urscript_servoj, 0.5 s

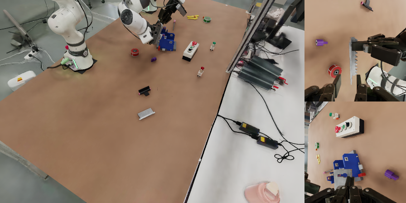R joints 10 -7 11 -146 81 140 -41, 445 -233 219, 18 72 -67, 3 -68 -73, 3. L joints -74 44 37 -73 -70 107 -4, 416 -160 269, -33 -59 -74, -18 -73 66, 31. Camera 859 -1163 863, -24 55 -80, 88 47 6
servoj([0.1831, -0.1171, 0.1969, -2.5411, 1.4224, 2.4451, -0.7073]) # right
rq_move(245) # right
servoj([-1.2876, 0.7740, 0.6441, -1.2668, -1.2166, 1.8619, -0.0628]) # left
rq_move(164) # left

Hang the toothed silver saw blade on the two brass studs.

servoj([0.2118, -0.1133, 0.1639, -2.5348, 1.4213, 2.4451, -0.7067]) # right
rq_move(255) # right
rq_move(165) # left
